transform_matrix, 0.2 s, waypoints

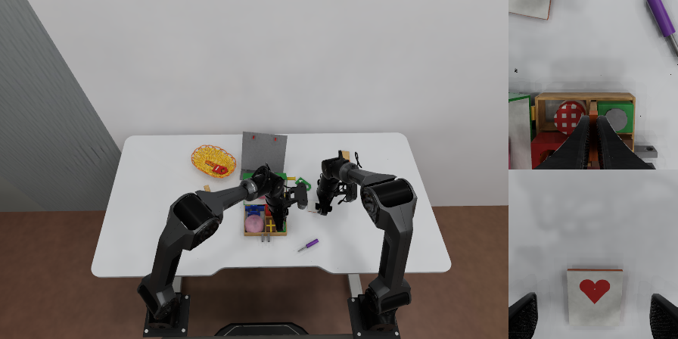R 342 -195 43, 0 0 -100, -98 18 0, 70. L 275 -52 83, 1 -26 -96, -100 -1 -1, 5. Camera -156 42 1027, 54 0 -84, 1 -100 0
right matrix: -0.178 -0.984 -0.001 0.342 -0.984 0.178 0.000 -0.195 0.000 0.001 -1.000 0.043; gripper: 0.070
left matrix: 0.010 -1.000 0.012 0.275 -0.964 -0.012 -0.264 -0.052 0.264 -0.009 -0.964 0.083; gripper: 0.005

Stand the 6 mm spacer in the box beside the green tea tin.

right matrix: -0.179 -0.984 -0.002 0.342 -0.984 0.179 -0.001 -0.195 0.001 0.002 -1.000 0.043
left matrix: 0.006 -1.000 0.014 0.276 -0.963 -0.010 -0.268 -0.052 0.268 -0.012 -0.963 0.074; gripper: 0.000
